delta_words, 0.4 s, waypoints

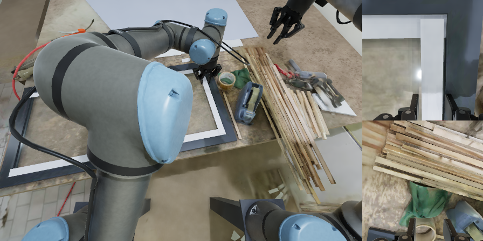R 392 429 577, -15 99 -8, 43 0 -90, 37. L 128 621 510, 3 100 -3, 98 -3 21, 35. Camera 650, 1 91 41, 100 -1 0

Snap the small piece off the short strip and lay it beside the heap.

R right 0 tipaway 0 L up 55 tipaway 0 open 1
